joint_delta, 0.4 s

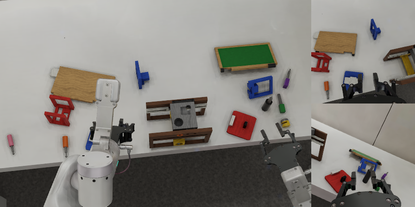R joints 19 46 -72 -78 21 -29 -42, 493 -224 81, 98 22 -1, 21 -89 41, 30. L joints -20 20 25 -99 -57 61 40, 539 141 137, 67 -11 -74, -17 -99 0, 22. Camera 193 89 1060, 38 -5 -92, -12 -99 0

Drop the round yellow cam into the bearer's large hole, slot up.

R476462524590614377546499 L500500500500500500500501
